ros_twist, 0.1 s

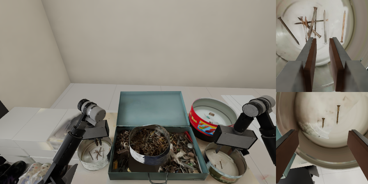R 495 -431 136, -1 0 -100, -23 -97 0, 50. L 560 224 107, 2 -3 -100, 14 -99 3, 12. Base. Camera 130 -2 777, 81 1 -59, 1 -100 0

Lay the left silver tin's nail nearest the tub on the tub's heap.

right_twist: {linear: {x: 0.000, y: 0.000, z: 0.000}, angular: {x: 0.00, y: 0.00, z: 0.00}}
right_gripper: {position: 0.050}
left_twist: {linear: {x: 0.011, y: -0.115, z: -0.248}, angular: {x: -0.25, y: -0.03, z: -0.02}}
left_gripper: {position: 0.012}
cmd_vel: {linear: {x: 0.000, y: 0.000}, angular: {z: 0.00}}
